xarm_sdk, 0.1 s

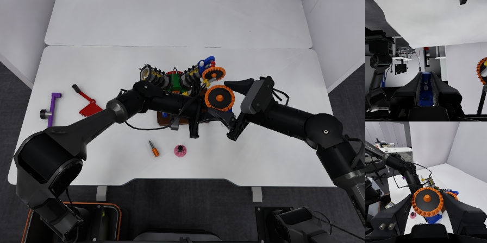R 273 -95 344, 51 77 -37, 85 -52 9, 71. L 284 -103 230, -2 -92 -40, 100 -5 6, 20. Camera -1 3 849, 39 -1 -92, 1 -100 2
right.set_servo_cartesian([272.8, -94.6, 343.6, 166.7, -67.4, 70.9])
right.set_gripper_position(607)
left.set_servo_cartesian([283.9, -103.4, 230.4, 170.8, 66.3, 78.5])
left.set_gripper_position(171)

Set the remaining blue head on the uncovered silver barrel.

right.set_servo_cartesian([275.6, -98.7, 333.0, 167.2, -67.2, 69.3])
right.set_gripper_position(260)
left.set_gripper_position(0)
